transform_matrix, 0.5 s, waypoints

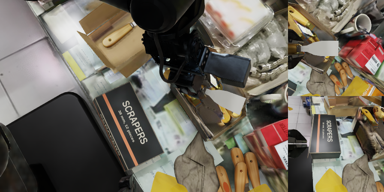R 176 -156 130, 31 52 -79, -9 -82 -57, 2. L 427 -61 177, 23 -37 -90, -81 -59 4, 21. Camera 239 -122 951, 9 14 -99, 85 -52 0
right matrix: 0.945 -0.087 0.314 0.176 -0.249 -0.815 0.523 -0.156 0.211 -0.573 -0.792 0.130; gripper: 0.002
left matrix: 0.545 -0.807 0.226 0.427 -0.717 -0.589 -0.374 -0.061 0.435 0.042 -0.900 0.177; gripper: 0.021

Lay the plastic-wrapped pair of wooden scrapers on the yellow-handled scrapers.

right matrix: 0.945 -0.086 0.314 0.176 -0.249 -0.815 0.523 -0.156 0.211 -0.573 -0.792 0.130; gripper: 0.003
left matrix: 0.463 -0.869 0.177 0.443 -0.795 -0.495 -0.351 -0.091 0.392 0.022 -0.920 0.135; gripper: 0.000
